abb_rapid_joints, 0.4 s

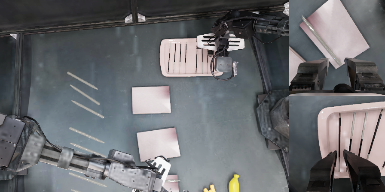R joints -51 8 33 0 48 -133, 261 -264 15, 0 0 -100, 14 99 0, 9. L joints -19 30 -9 1 69 18, -160 16 52, 0 1 -100, -78 63 0, 28. Camera -184 14 937, 32 -2 -95, -10 -100 -1
T_ROB_R: MoveAbsJ [-50.7,8.5,32.7,0.0,47.7,-133.4], vmax, fine, tool0;
T_ROB_R: g_MoveTo 9.1;
T_ROB_L: MoveAbsJ [-18.8,30.4,-9.3,0.9,69.0,18.3], vmax, fine, tool0;
T_ROB_L: g_MoveTo 27.7;

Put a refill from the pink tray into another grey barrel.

T_ROB_R: MoveAbsJ [-51.1,8.4,32.9,0.1,47.7,-133.4], vmax, fine, tool0;
T_ROB_R: g_MoveTo 0.0;
T_ROB_L: MoveAbsJ [-19.9,26.2,-3.5,1.1,67.0,36.9], vmax, fine, tool0;
T_ROB_L: g_MoveTo 28.3;
